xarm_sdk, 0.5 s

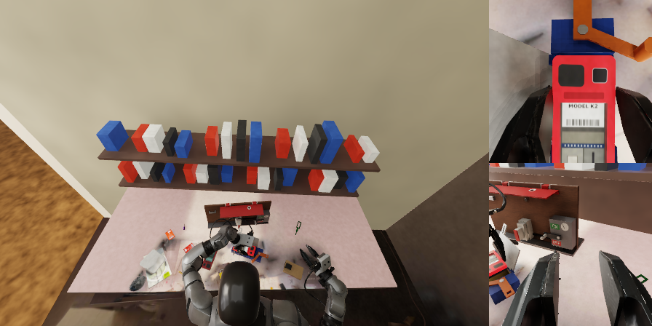R 237 -265 182, 84 54 -7, 54 -84 -1, 29. L 270 -22 48, -13 -61 -78, -97 26 -4, 47. Camera -69 12 1021, 70 1 -72, 4 -100 3
right.set_servo_cartesian([236.7, -264.7, 182.2, -170.3, -86.1, 22.8])
right.set_gripper_position(313)
left.set_servo_cartesian([270.2, -21.9, 48.2, -177.2, -38.8, -106.8])
left.set_gripper_position(500)

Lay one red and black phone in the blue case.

right.set_servo_cartesian([236.7, -264.8, 182.5, -170.7, -86.2, 23.2])
right.set_gripper_position(327)
left.set_servo_cartesian([271.9, -22.4, 42.9, -179.5, -35.1, -105.7])
left.set_gripper_position(378)
